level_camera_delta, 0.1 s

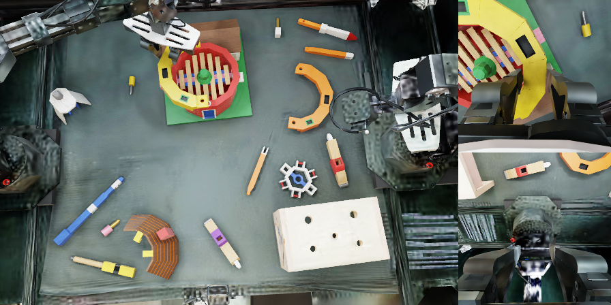R 334 649 210, 29 96 3, -5 -1 100, 38. L -135 760 397, 0 100 0, -93 0 37, 28. Camera 901, 0 97 23, 100 0 0

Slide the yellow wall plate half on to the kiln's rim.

R505512498500501485501 L501500502500500500472
